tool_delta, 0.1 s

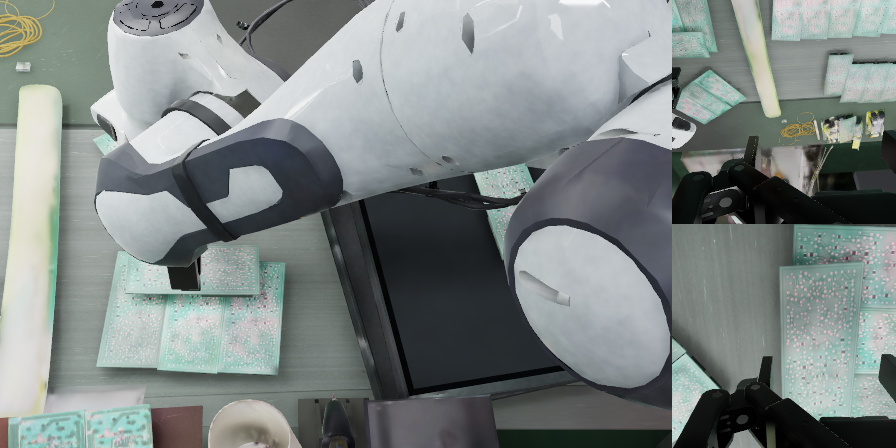R -104 786 496, 1 100 0, 2 0 -100, 79. L -357 441 340, -2 87 50, -100 -1 -3, 88. Camera 852, 5 82 57, 100 -6 0

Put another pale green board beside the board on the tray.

R499498524500499499501
